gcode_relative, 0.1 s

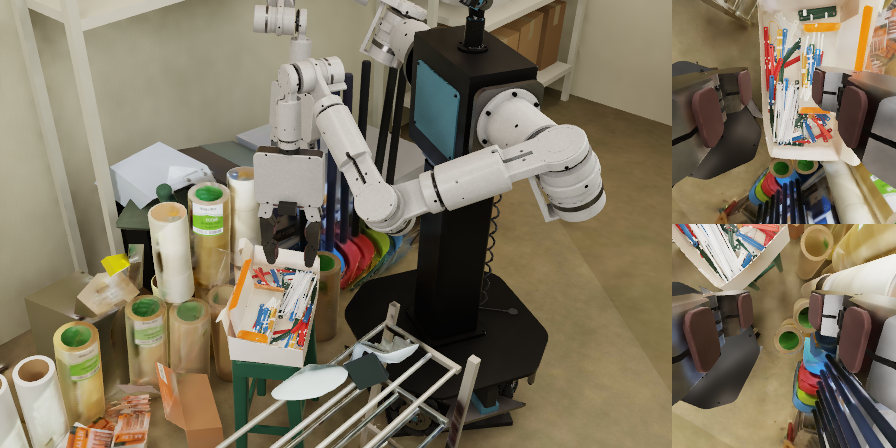R 373 -249 655, 13 6 -99, 43 -90 0, 70. L 467 60 651, 3 6 -100, 88 -48 0, 79. Camera 862 1478 1755, -28 -78 -56, -94 34 0

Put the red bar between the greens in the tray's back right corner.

M2
